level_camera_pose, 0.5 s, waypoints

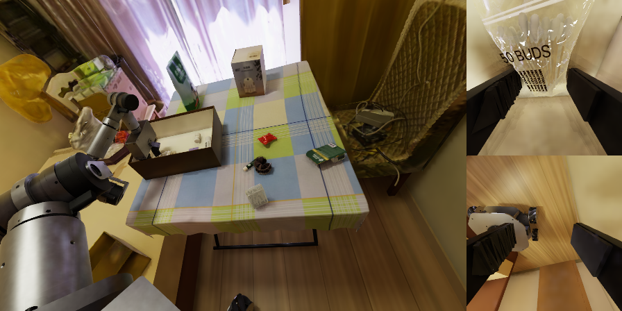R 479 597 -119, -17 95 -25, 86 2 -51, 72. L -507 570 544, -9 99 -9, 3 -9 -100, 59. Base. Head 35 54. Camera 596, -21 74 64, 96 27 0
R620649220483595475586502449072 L373642386491599491503491400059 B500500500 E500500

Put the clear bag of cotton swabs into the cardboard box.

L373640385491599490502491400058
